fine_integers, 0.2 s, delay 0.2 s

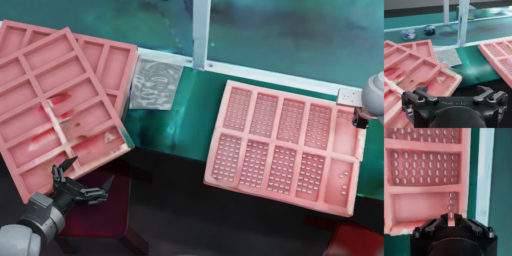R 617 -308 35, 20 -9 -98, 98 0 20, 13. L 300 341 176, 78 -21 -59, -26 -96 -1, 102. Camera 102 57 1249, 30 6 -95, 21 -98 0
61747,-30847,3534,20851,20608,1149,1280,30042,34096,17578,26785,-3660,13675,10180

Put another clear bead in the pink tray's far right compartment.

62116,-31336,1921,20922,20603,1067,968,30042,34096,17578,26785,-3660,13675,10180
